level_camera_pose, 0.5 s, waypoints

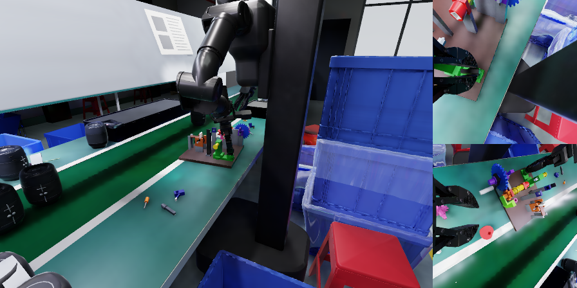R 145 342 1426, -44 82 -37, -64 1 77, 36. L 73 458 1035, 19 97 17, 0 18 -98, 17. Camera 533, 0 38 92, 100 0 0
R536586606456582463436501577036 L518614509519597517500518402017

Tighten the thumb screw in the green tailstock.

R536586606456582463436501577037 L518615509520597517448525418017
